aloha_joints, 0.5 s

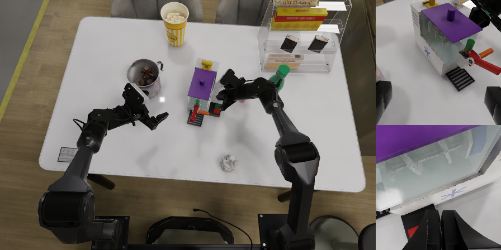R joints 11 132 -110 37 48 -60, 511 -72 88, 28 56 -78, 85 -52 -7, 0. L joints 0 95 -62 -71 45 92, 399 167 201, 58 -62 -53, -73 -69 0, 89. Camera 13 40 978, 38 1 -92, 6 -100 1
[-0.004, 1.664, -1.081, -1.235, 0.792, 1.614, 1.00, 0.197, 2.302, -1.924, 0.652, 0.836, -1.050, 0.00]

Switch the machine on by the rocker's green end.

[-0.004, 1.664, -1.081, -1.235, 0.792, 1.614, 1.00, 0.194, 2.303, -1.919, 0.672, 0.867, -1.050, 0.00]
